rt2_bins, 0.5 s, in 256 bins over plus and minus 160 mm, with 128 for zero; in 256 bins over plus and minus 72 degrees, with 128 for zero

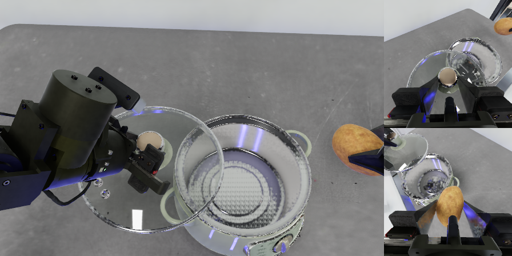R 338 -289 208, 32 55 -77, 78 -62 -12, 59. L 314 46 215, 56 -40 -73, -59 -81 -1, 44. Camera 75 -35 606, 58 3 -81, 5 -100 0

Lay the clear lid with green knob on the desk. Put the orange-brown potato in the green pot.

0 116 221 132 121 123 105 149 124 226 106 128 128 154 192
